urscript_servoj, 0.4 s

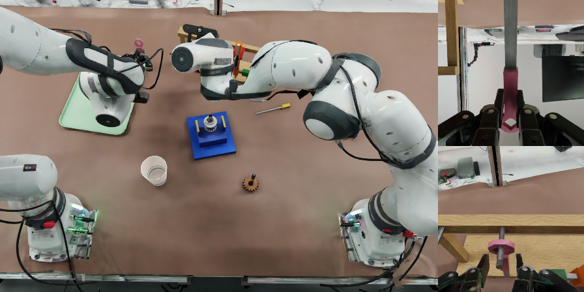R joints 58 49 -8 -73 -51 131 100, 592 51 158, 70 -15 -70, -21 -98 0, 36. L joints 5 6 -39 -149 146 125 18, 542 289 211, 97 -10 -24, 10 99 -1, 13. Camera -262 6 1100, 44 -1 -90, 1 -100 2
servoj([1.0129, 0.8551, -0.1429, -1.2759, -0.8841, 2.2843, 1.7426]) # right
rq_move(149) # right
servoj([0.0921, 0.0986, -0.6727, -2.5996, 2.5548, 2.1743, 0.3116]) # left
rq_move(215) # left

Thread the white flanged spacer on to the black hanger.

servoj([1.0304, 0.7392, -0.1112, -1.3764, -0.8212, 2.2533, 1.7646]) # right
rq_move(148) # right
rq_move(255) # left
